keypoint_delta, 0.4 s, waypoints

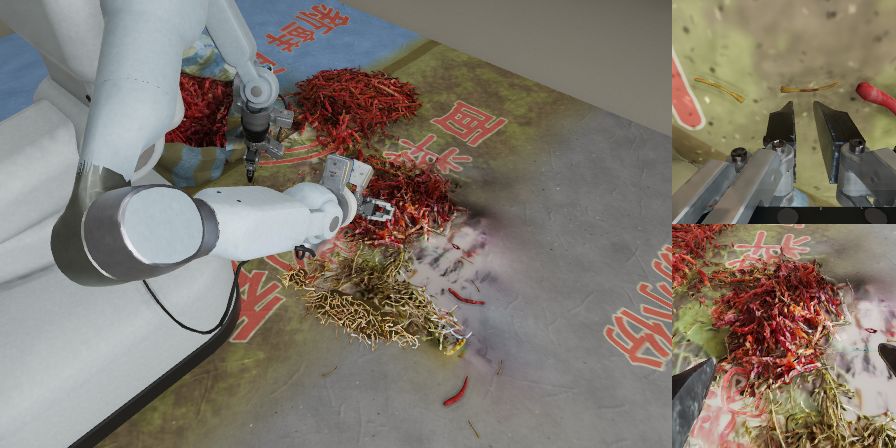R 71 764 814, 39 58 72, 88 0 -47, 101. L -236 977 1124, -19 98 2, -8 1 -100, 14. Camera 990, 0 72 70, 100 0 0

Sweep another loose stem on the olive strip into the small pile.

L502502500499500496501500504
